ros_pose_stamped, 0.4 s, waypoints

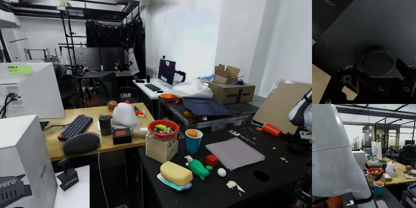R 277 -567 18, 7 -12 -99, 87 50 0, 88. Camera 239 595 597, 72 -60 -35, -64 -77 0
pose: {position: {x: 0.2770, y: -0.5667, z: 0.0183}, orientation: {x: 0.498, y: 0.864, z: -0.036, w: 0.060}}
gripper: {position: 0.0882}

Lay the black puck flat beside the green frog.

pose: {position: {x: 0.2746, y: -0.5657, z: 0.0202}, orientation: {x: 0.498, y: 0.864, z: -0.036, w: 0.060}}
gripper: {position: 0.0350}
